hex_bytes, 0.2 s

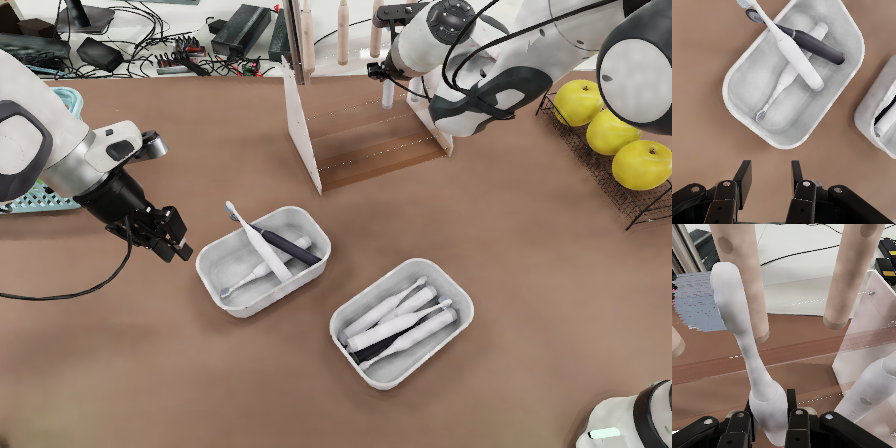R 119 586 848, -14 73 67, 98 1 20, 24. L -258 587 376, 41 91 -11, 88 -42 -21, 39. Camera 769, 0 80 59, 100 0 0

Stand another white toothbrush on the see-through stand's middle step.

800800800800800800FFF80B7D88307A07596518FC
